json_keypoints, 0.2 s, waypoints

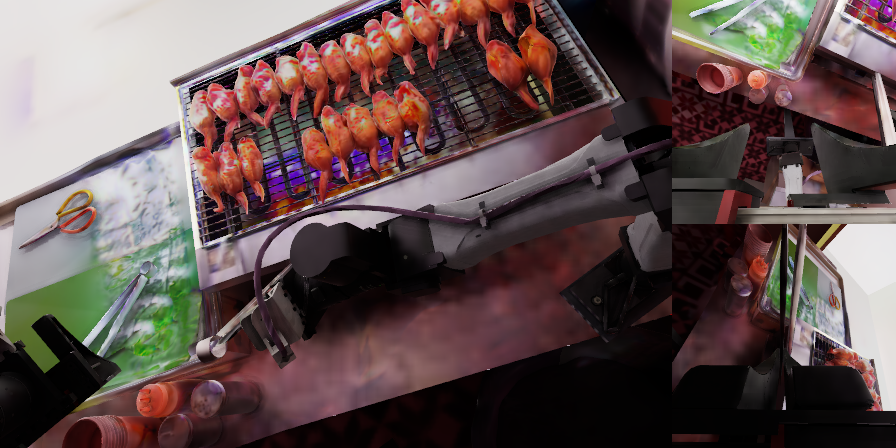R 254 147 322, 33 89 -31, 82 -11 56, 5. L 269 383 422, 47 1 -88, 3 -100 0, 87. Camera 12 -3 890, 44 1 -90, -54 -80 -27
{"right": {"points": [214.6, 40.0, 359.2, 243.6, 148.4, 314.9, 264.0, 145.7, 328.6]}, "left": {"points": [212.5, 381.0, 528.2, 270.5, 329.1, 422.3, 267.2, 436.1, 422.2]}}

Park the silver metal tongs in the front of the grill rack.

{"right": {"points": [238.1, 31.1, 362.3, 278.7, 137.9, 324.4, 293.9, 134.8, 337.0]}, "left": {"points": [212.4, 381.0, 528.2, 270.5, 329.1, 422.4, 267.2, 436.1, 422.3]}}
